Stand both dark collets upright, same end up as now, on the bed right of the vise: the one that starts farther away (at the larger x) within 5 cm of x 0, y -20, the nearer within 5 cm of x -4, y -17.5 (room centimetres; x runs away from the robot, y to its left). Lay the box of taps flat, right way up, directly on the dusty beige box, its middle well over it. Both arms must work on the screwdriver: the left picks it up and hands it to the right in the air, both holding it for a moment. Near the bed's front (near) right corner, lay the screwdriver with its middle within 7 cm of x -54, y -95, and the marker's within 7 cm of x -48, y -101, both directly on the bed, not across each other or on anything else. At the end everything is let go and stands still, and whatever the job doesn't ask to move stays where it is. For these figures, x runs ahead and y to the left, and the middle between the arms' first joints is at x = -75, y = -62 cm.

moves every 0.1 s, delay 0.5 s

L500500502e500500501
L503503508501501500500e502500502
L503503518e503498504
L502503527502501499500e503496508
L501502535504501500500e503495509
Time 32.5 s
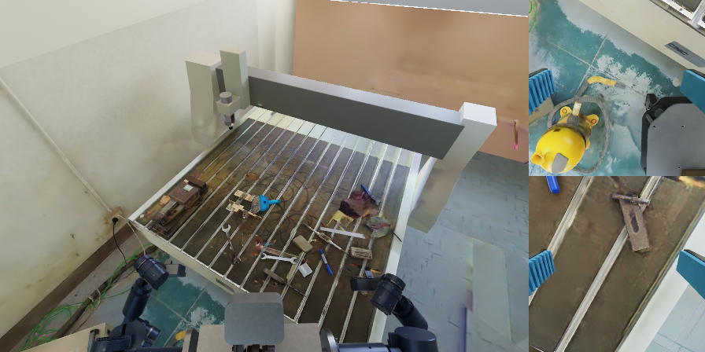C546 R600784348500595530600501498092e631762296 L385786364501597526600498500092e365764306

L499503542505500501500e504494511
L497503549506501501500e505492513
L494502553507502502500e506491515
L490501556507502502500e506489516
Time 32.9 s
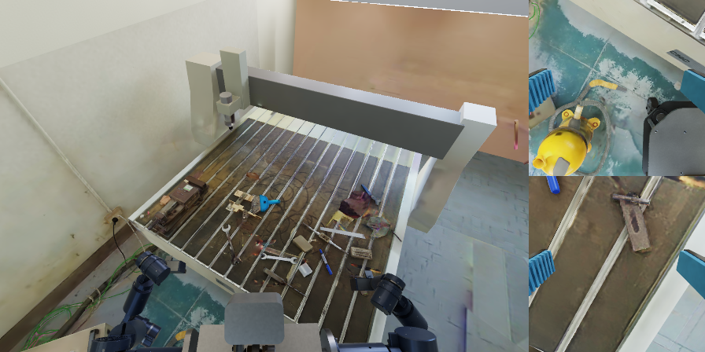C546 R599784348500595530600501498092e631762296 L385786372501596528600499500092e365762309

L486501558507502503500e506487517
L483500558508502505500e506486518
L481500557508503506500e506485517
L479500554507504506500e507484518
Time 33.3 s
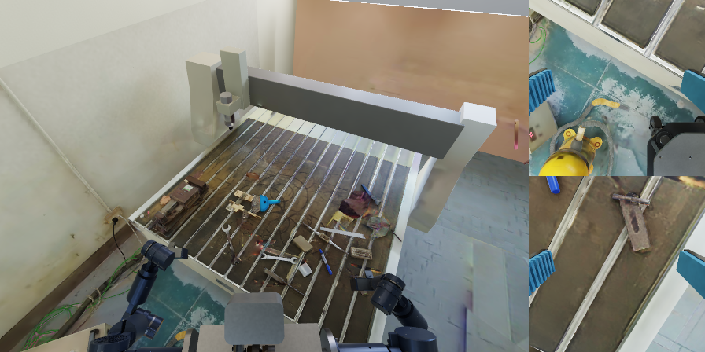C546 R599784348500595530600501498092e631762296 L382786390499593536600501499092e366759314

L478500551507504507500e507483517
L478500548507504507500e507483516
L479500543506506508500e507482516
L481500538505506508500e506482514
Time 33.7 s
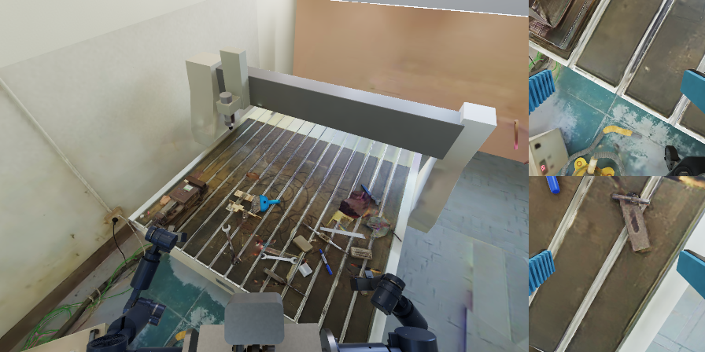C546 R599784348500595530600501498092e631762296 L374785416494588547600508497092e368753322

L483501533504506508500e506483513
L485502528503506508500e506484512
L488502523503506507500e506486510
L492502519503506506500e505488508
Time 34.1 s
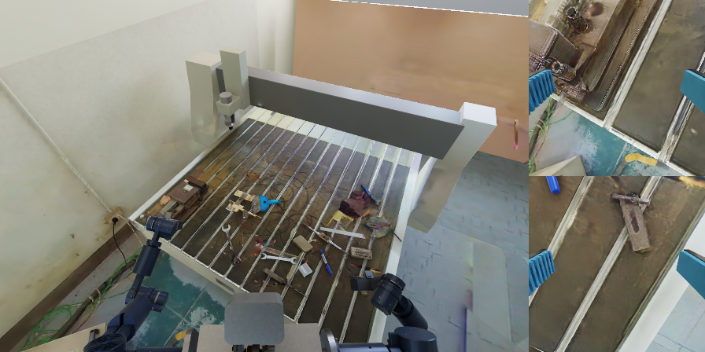C546 R599784348500595530600501498092e631762296 L362784438487582556598520492092e371745329

L495504515502505505500e504489507
L497504511501505505500e504490506
L500503508500504504500e503493504
L502504504e502496502
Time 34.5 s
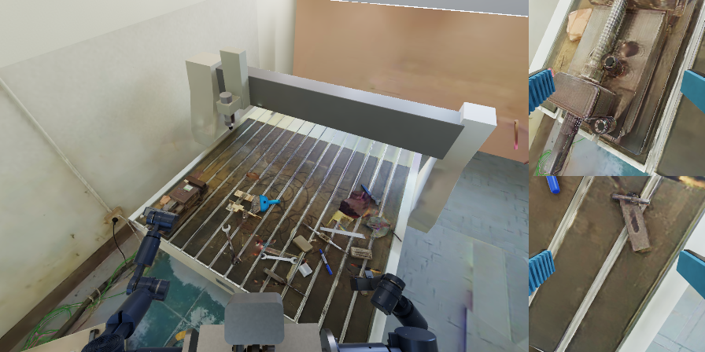C546 R599784348500595530600501498092e631762296 L353784451482576562593533486092e373738335

L503504501e502501500
L503504499
L503504499
L504505499
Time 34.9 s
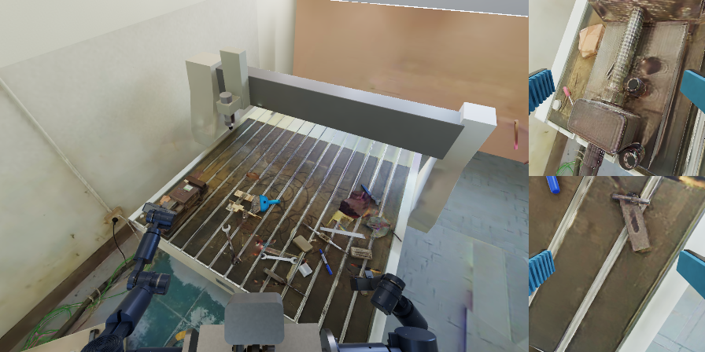C546 R599784348500595530600501498092e631762296 L349784458481573566589541481092e374733337

L504504499
L502503499
L501502500
hold
